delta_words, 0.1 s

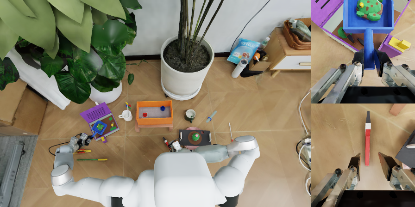R 103 1373 240, -21 92 34, 85 0 52, 33. L -551 1398 338, 30 77 56, 87 1 -48, 17. Camera 1506, -2 91 41, 100 2 0

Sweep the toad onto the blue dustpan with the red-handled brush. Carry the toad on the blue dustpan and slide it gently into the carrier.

R right 0 open 1 L left 1 down 6 away 4 ccw 1 close 17
